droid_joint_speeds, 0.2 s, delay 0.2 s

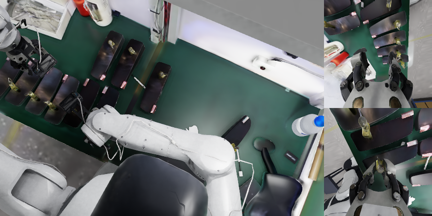R joints -9 -111 -9 -76 -9 29 63, 226 279 103, 7 37 -93, 95 -31 -6, 16. L joints 102 49 -64 -93 83 -35 53, 305 489 231, -7 -23 -97, -96 30 0, 57. Camera 187 2 1227, 15 7 -99, 41 -91 0

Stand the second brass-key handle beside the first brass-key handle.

[-0.12, 0.02, 0.09, -0.01, -0.21, -0.01, 0.12, 1.00, 0.00, 0.00, 0.00, 0.00, 0.00, 0.00, 0.00, 0.51]
